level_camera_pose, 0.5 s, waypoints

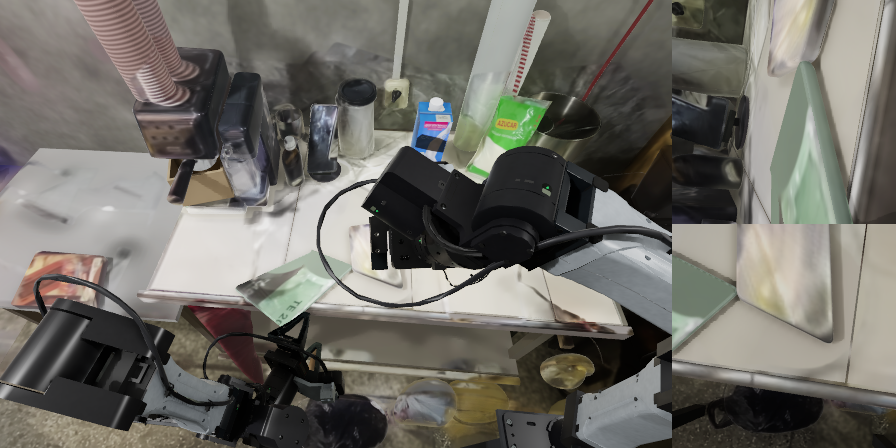R 95 423 269, -9 85 53, 100 6 7, 98. L -76 656 213, 42 18 89, 15 95 -26, 98. Camera 868, -3 81 58, 100 4 0
R524606317491585553600506507098 L481664303542518589515595474098

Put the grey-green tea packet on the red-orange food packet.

R514603317488582556599509508098 L478672304539514591497599486098
